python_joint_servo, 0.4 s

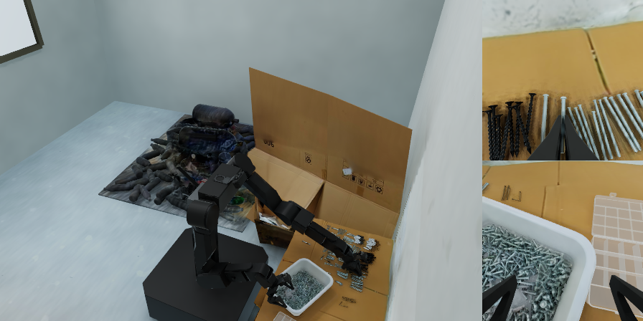R joints -5 5 -2 -114 -6 -1 69, 442 -229 104, 77 1 -63, -1 -100 -3, 99. L joints 55 2 -24 22 19 3 -30, 721 113 18, 71 -10 -69, -14 -99 0, 3. Camera 663 -1256 1546, -34 76 -56, 91 41 0
right.servo_j([-0.090, 0.083, -0.040, -1.987, -0.111, -0.016, 1.197])
right.gripper.move(0.099)
left.servo_j([0.967, 0.038, -0.411, 0.389, 0.333, 0.045, -0.523])
left.gripper.move(0.003)

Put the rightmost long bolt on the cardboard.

left.servo_j([0.942, 0.021, -0.410, 0.487, 0.331, 0.062, -0.598])
left.gripper.move(0.000)
